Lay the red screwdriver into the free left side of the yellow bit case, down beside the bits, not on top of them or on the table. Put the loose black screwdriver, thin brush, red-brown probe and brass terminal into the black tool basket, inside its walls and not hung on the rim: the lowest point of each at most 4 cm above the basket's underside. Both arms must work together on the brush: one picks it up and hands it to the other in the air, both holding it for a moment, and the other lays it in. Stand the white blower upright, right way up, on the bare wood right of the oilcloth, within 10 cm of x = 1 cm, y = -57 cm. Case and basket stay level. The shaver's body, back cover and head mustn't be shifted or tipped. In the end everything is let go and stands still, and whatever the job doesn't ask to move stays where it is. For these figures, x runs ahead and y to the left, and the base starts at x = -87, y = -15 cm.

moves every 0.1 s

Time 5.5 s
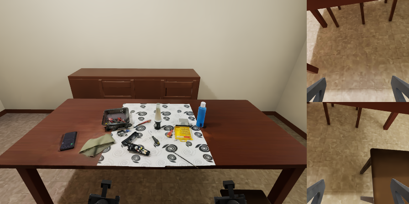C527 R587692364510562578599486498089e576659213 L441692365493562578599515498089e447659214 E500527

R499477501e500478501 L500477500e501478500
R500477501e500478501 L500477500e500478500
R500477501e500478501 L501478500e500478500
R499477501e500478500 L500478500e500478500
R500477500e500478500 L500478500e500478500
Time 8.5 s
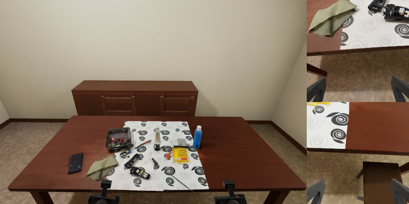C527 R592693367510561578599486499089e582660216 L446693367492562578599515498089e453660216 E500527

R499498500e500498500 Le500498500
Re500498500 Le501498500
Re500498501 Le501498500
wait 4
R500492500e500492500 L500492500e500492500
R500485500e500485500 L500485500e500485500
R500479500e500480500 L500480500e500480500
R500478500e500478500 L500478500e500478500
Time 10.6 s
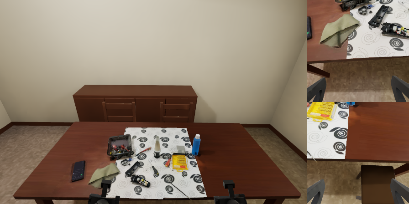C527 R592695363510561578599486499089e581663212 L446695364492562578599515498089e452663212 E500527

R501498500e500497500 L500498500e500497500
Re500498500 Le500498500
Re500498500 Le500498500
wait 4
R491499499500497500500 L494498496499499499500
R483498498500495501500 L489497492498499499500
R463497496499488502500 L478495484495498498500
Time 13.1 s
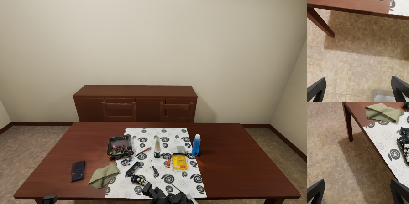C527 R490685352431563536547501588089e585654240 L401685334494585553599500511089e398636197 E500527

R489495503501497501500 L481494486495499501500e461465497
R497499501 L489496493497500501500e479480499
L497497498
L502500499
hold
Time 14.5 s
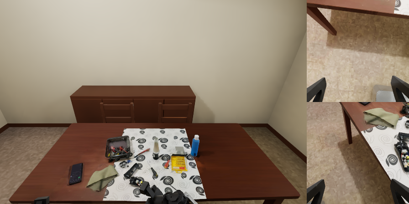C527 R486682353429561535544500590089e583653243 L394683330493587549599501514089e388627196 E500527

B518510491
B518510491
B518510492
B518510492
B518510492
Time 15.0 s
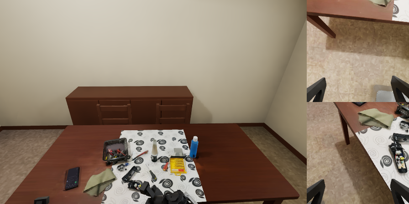C527 R486683351429561535545500589089e583654240 L394684329493587549599501513089e387628195 E500527

B518510491
B518510491
B518510491
B518510491
B518510492
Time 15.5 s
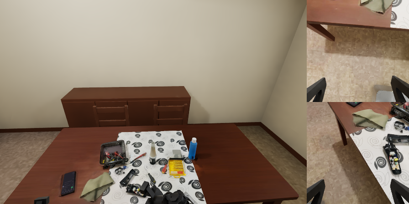C527 R487687355429561534543500590089e585657245 L395687331492587549599501515089e391632196 E500527

B518510492
B518510492
B518510491
B518510491
B518510491
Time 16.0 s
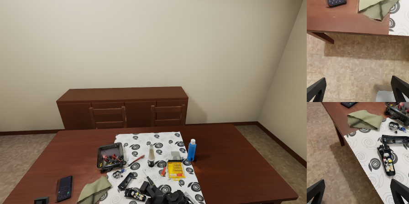C527 R486683351429561534543500590089e585654242 L394684327492587549599501514089e390628193 E500527

B518510491
B518510492
B518510492
B518510491
B518510491
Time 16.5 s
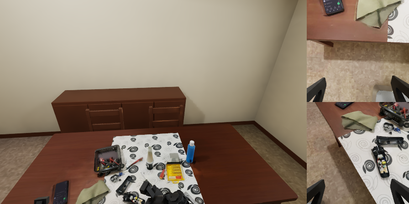C527 R489684354429561535545500589089e585654242 L397684332493587549599501512089e389628197 E500527

B518510491
B518510492
B518510492
B518510492
B518510491
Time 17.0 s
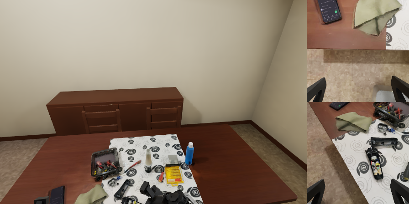C527 R486682352429561534544500590089e584652242 L394682329493587549599501514089e389626195 E500527

B518510491
B518510491
B518510491
B518510492
B518510492
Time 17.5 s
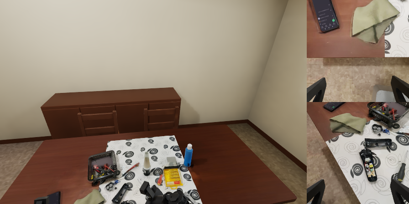C527 R485682352429561535545500590089e582653241 L393683329493587549599501513089e387627195 E500527

B518510492
B518510491
B518510491
B518510491
B518510491
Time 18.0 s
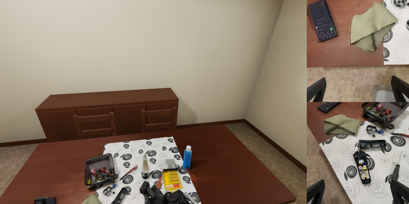C527 R485679357429561535544500590089e583650246 L393680333493587549599501514089e388624199 E500527

B518510492
B518510492
B518510491
B518510491
B518510491
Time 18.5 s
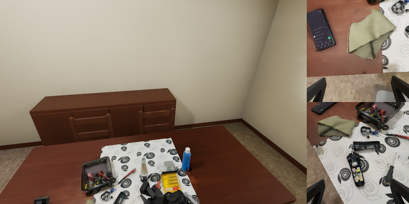C527 R488682352429561535544500590089e585653242 L396683329493587549599501513089e390627195 E500527

B518510491
B518510492
B518510492
B518510492
B518511492
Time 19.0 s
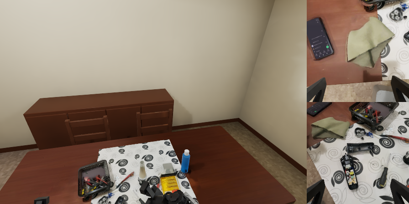C527 R487684352429561534544500590089e585655242 L396685329493587549599501514089e390629195 E500527

B518511491
B518511491
B517510491
B517510491
B517510491
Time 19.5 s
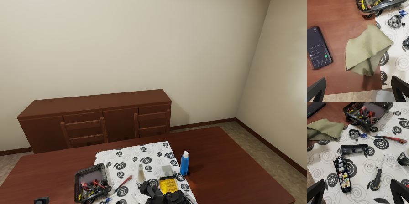C527 R486683352429561535545500589089e582654241 L393684330493587549599501512089e386628196 E500527

B518510492
B518510492
B518510492
B518510491
B518510491
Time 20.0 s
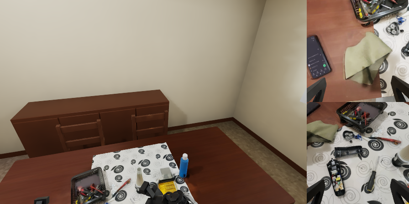C528 R488685351429561534544500590089e586655241 L396685327493587549599501514089e391629193 E500527

B518510491
B518510491
B517510492
B517510492
B517510492
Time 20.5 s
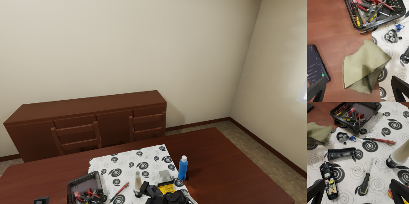C527 R485685353429561535545500589089e581656242 L393686331493587549599501512089e386630197 E500527

B518510491
B518511491
B518511491
B518511491
B517510492
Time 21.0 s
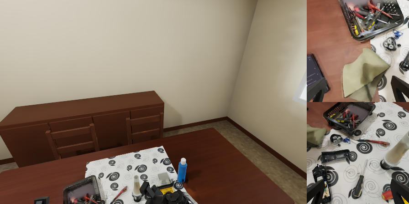C527 R488686353429561534544500590089e586656243 L396686329492587549599501514089e391630195 E500527

B517510492
B517510491
B518510491
B518510491
B518510491
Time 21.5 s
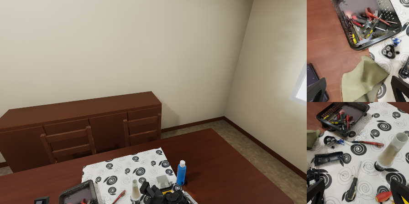C527 R486686352429561535544500590089e583656241 L394686329493587549599501513089e388630195 E500527

B518510492
B517510492
B517511492
B517511492
B517511491
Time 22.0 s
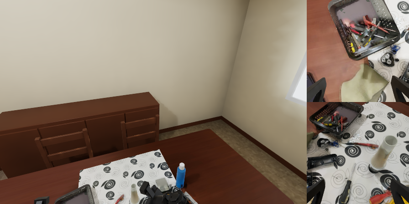C527 R483680352429561535544500590089e580650242 L391680329493587549599501513089e385624195 E500527

B518510491
B518510491
B518510491
B518510492
B517510492
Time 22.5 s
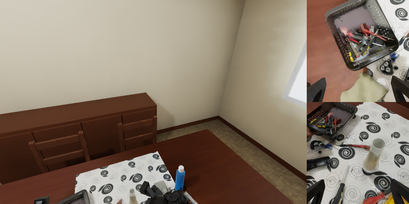C528 R485684350429561534544500590089e583655240 L393685327492587549599501514089e388629192 E500527

B517510492
B517510492
B517510491
B518510491
B518511491
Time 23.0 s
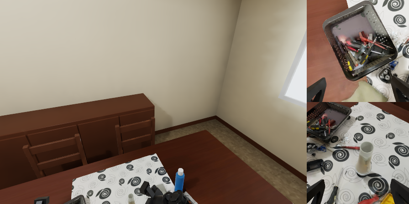C527 R487683352429561535545500589089e584653242 L394683330493587549599501513089e388627195 E500527

B518511491
B513509494
B508506497
B504504499
hold
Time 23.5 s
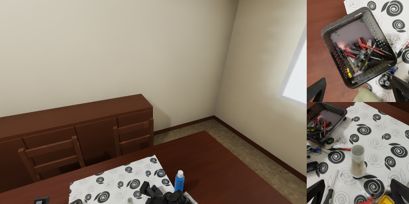C527 R485683352429561535544500590089e583653242 L393683329493587549599501513089e387627195 E502529

hold
hold
E587682
E587683
E551637
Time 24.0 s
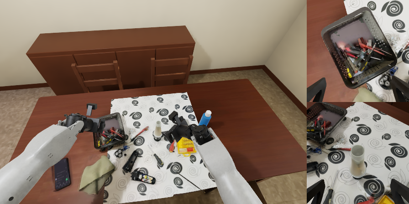C550 R519678355441561553567500574089e582648222 L424678358507587549599501486089e382622230 E516552

E507564
E501514
hold
hold
R496504503
R493510506
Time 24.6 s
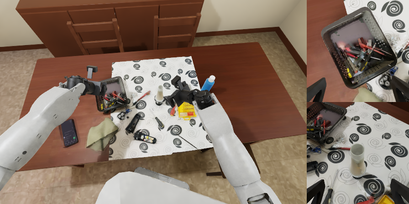C563 R520675353443562554569501572089e579644219 L426673359508587549599501483089e379618233 E517563

R485521513499500500486
R477524519500500500486
R473523522501500500483
R474521522501500501490
R480515518500500501489
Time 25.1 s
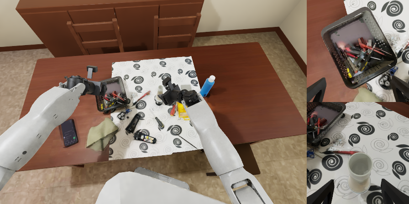C563 R510688362443562554569501572062e570643227 L426673359508587549599501483089e379618233 E517563

R486510514500500500495
R492502509501500500489
R498498505501500500491
R500498501500500500460
R501499501500500500460
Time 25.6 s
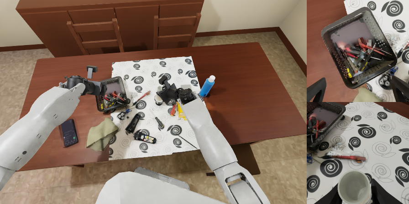C563 R507689364443561554569501572038e566642231 L426673359508587549599501483089e379618233 E517563

R501499501500500500464
R501499500500500499464
R501499500500500499464
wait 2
R501493500
R501488500
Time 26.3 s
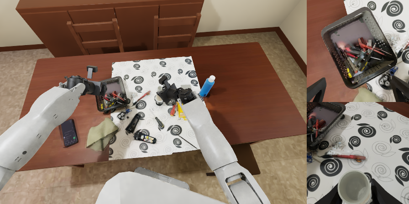C563 R508689364444563554569501572037e567642230 L426673359508587549599501483089e379618233 E517563

R502473500
R501458501
R520455499502504502490
R541461495502508502490
R557479488502510501490
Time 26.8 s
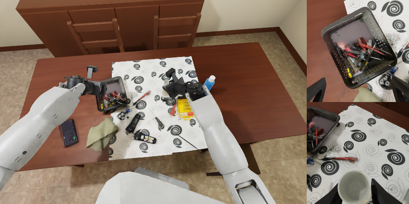C563 R519672364447562558574500567037e573643226 L426673359508587549599501483089e379618233 E517563

R567498483500512500490
R566505481499512501490
R561502481500512501490
R560498483501511501490
R559494485501511501490
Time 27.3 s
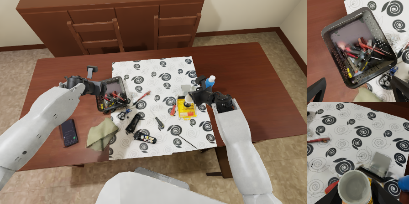C563 R553675355462563568587501549037e582645210 L426673359508587549599501483089e379618233 E517563

R561496485501511501490
R563497485501512500490
R563498485501512500490
R561497485501512501490
R560497485501511501490
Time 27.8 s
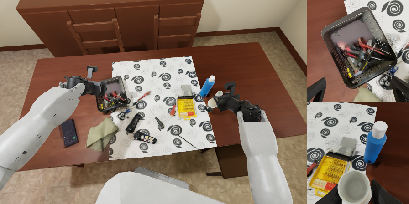C563 R587675348477563574596501529037e587644199 L426673359508587549599501483089e379618233 E517563

R561497486501511501490
R562496486501511500490
R563496487501512500490
R561500487501512500490
R560505487501511501490
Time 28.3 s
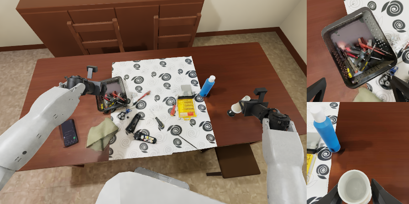C563 R617675341493563577600500509037e591643194 L426673359508587549599501483089e379618233 E517563

R540519491501507501490
R521531496501504500490
R504529500
R495520502
R496507504
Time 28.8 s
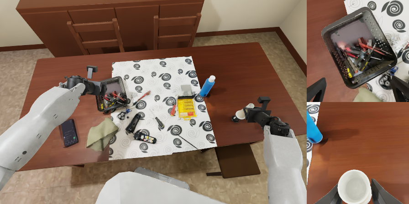C563 R629689337499564577600500502037e591643194 L426673359508587549599501483089e379618233 E517563

R499502504
R499500503
R499498502
R499498502501500501534
R498498502501500501534
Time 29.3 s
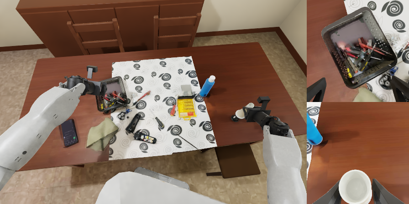C563 R629689338498563578600500502040e591643194 L426673359508587549599501483089e379618233 E517563

R499498501501500500530
R498499500500500500510
hold
hold
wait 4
R501494494
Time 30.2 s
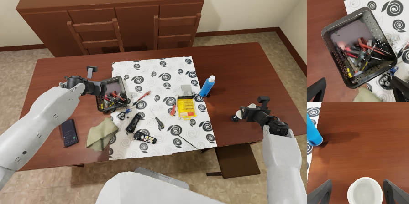C563 R629689338498562578600500502070e591643193 L426673359508587549599501483089e379618233 E517563

R501490488
R501479473
R501472459
R484482452496493498496
R465498452493486497500
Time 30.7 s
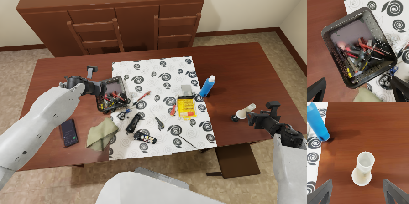C563 R625678324495563577600499507068e593641180 L426673359508587549599501483089e379618233 E517563

R448516460490481496490
R446525467489481494493
R445528473489480494491
R447523476491480494494
R449523476490480494490
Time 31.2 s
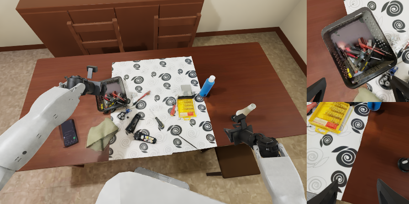C563 R594692308477578559591496541051e601636169 L426673359508587549599501483089e379618233 E517563

R451523475490480494493
R450521478491480494491
R450521479491480494494
R451523480491481495491
R453524482491481495494
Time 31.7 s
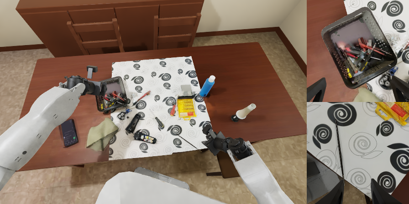C563 R565706295467588533570499572035e607634173 L426673359508587549599501483089e379618233 E517563

R467531488493486495494
R479537494496491496500
R494530501499496498500
R496522500
R499509501
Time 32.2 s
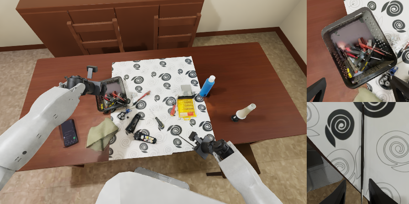C563 R557721291467592523560501580031e605636179 L426673359508587549599501483089e379618233 E517563

R501502502
R501499502
R500498502
R500498501
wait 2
R500502501
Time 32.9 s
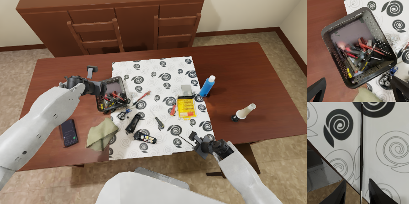C563 R557721291467591524560501580031e604636180 L426673359508587549599501483089e379618233 E517563

R500505502
R500506502
R500506502500501500500
R499506502
R499507502
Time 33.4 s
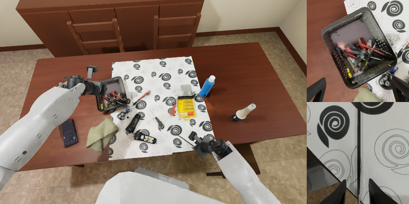C563 R558724292467591524561501579031e603637181 L426673359508587549599501483089e379618233 E517563

R499507503
R500506503500501499500
R499505502
R498505501
R499507500
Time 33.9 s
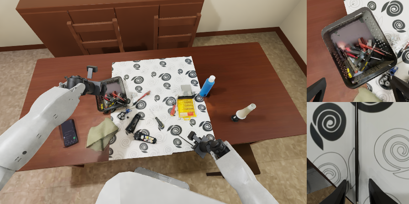C563 R557728293468592524562501579031e601638182 L426673359508587549599501483089e379618233 E517563

R500504500
R500500500
hold
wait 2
R500500500500500500470
R500500500500500500470
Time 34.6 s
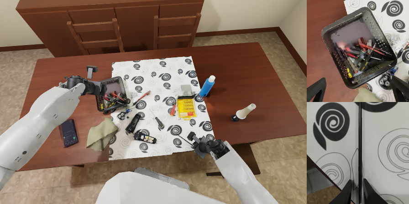C563 R556728292466591522561503579010e601638182 L426673359508587549599501483089e379618233 E517563

R503500503501500499485
R505500505502501498500
R505499504
R505500504
R505500504
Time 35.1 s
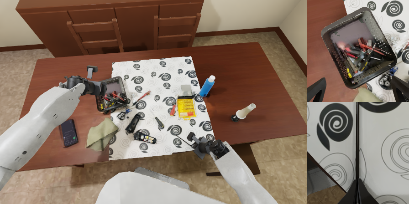C563 R556728292466591522561504579003e601638182 L426673359508587549599501483089e379618233 E517563

R505500504
R505500504
R505500504
R505500504
R505500504
R505500504
R505500504
R504493504501502500498
R505486504500503501498
R498468504497506509498 L508501500501499498500e490488507
R489454505495508515498 L515502500501498497500e489487509
R479459522494512519498 L531503500502498493494
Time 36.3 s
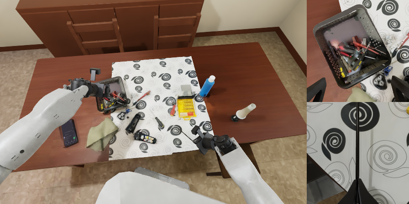C563 R556715297458587525569513571003e599639182 L430676358510586549599497485088e378616235 E517563

R467470536492515523498 L543503503504496490494
R455478547491516525498 L561506501505494485489e525523500
R448478553492515526498 L570510498504494482492e529525499
R451478556493516526498e442515542 L567508500504494483489
R453478558492517527498e439512544 L565504505506493483493
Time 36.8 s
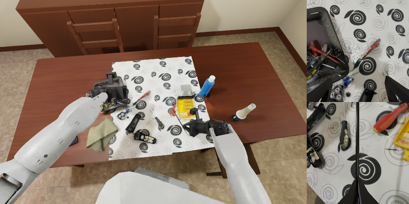C563 R540707318436571530574546548003e580646196 L460679358526577558596473493070e391627233 E517563

R450478560491518528498e436507547 L568506503505493483489
R446477564491518529498e433503551 L568511499504493483493
R445476564494513523498e442498554 L567511500504493483489
R446475563496509516498e453493556 L567509501504493483492
R457477550498504510498e470492546 L562508502504494485490
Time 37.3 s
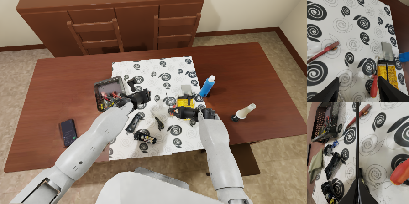C563 R525703339426556538567569529003e561647213 L489685357538565566586449500053e412640229 E517563

R471479534500500505498e486493531 L557507502504494486494e552517491
R490488514 L540504501502496490495e540512492
R504499502 L527503500501497493500
R504504495 L512500502501498497500
R501501496 L501500503
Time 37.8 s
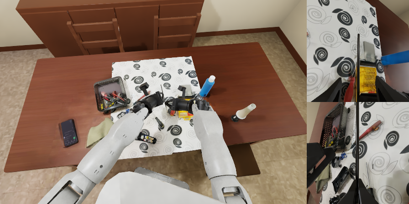C563 R517697349424553538564571529003e557645222 L509688356544556570577436502046e428645226 E517563

R500499497 L499499503
R501497498 L499499502
R501498499 L499499502
L499499502
hold
